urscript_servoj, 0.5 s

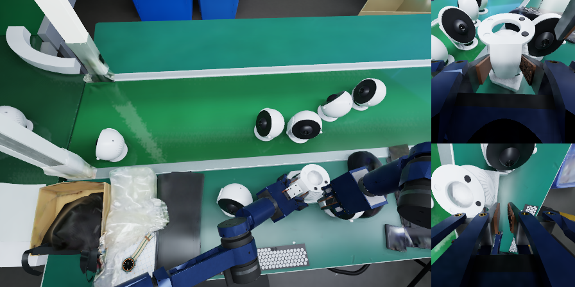R joints -1 37 -98 -79 -74 -48, 445 -313 167, -4 2 -100, -96 -26 3, 13. L joints 10 115 -31 -70 18 -22, 500 -268 119, 35 -70 -63, -89 -46 1, 44. Camera 367 1 780, 40 -2 -92, -3 -100 1
servoj([-0.0243, 0.6500, -1.7031, -1.3816, -1.2973, -0.8394]) # right
rq_move(211) # right
servoj([0.1782, 2.0091, -0.5488, -1.2180, 0.3104, -0.3808]) # left
rq_move(107) # left

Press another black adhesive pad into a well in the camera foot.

servoj([-0.0126, 0.5490, -2.0206, -1.4346, -1.2702, -0.6231]) # right
rq_move(207) # right
rq_move(125) # left
